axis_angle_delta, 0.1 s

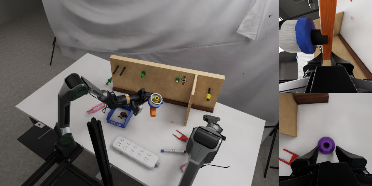R 442 -289 38, 46 9 -88, 19 -98 0, 54. L 423 54 172, 77 -62 -15, 6 30 -95, 22. Camera -314 -331 1018, 60 38 -70, 53 -85 0

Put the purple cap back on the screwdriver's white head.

right position: 1.1 0.3 -0.3; rotation: 0.26 -0.90 0.34 1.4; gripper: 5.5
left position: 0.0 0.0 0.0; rotation: -0.71 0.70 -0.04 0.1; gripper: 0.0
